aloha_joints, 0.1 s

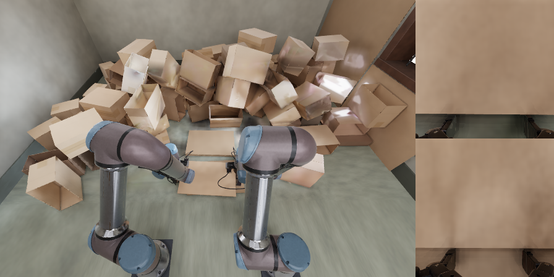R joints 87 -57 129 -161 -89 92, 459 -170 -3, 0 0 -100, 100 -7 0, 87. L joints 69 -56 126 -160 -91 -106, 488 234 -7, 0 0 -100, -100 7 0, 88. Camera -100 6 1046, 66 2 -75, -1 -100 -3
[1.206, -0.972, 2.197, -2.792, -1.582, -1.855, 1.00, 1.515, -1.004, 2.250, -2.818, -1.562, 1.602, 1.00]

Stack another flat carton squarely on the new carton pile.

[1.195, -0.972, 2.197, -2.791, -1.582, -1.866, 1.00, 1.526, -0.999, 2.246, -2.815, -1.562, 1.613, 0.99]
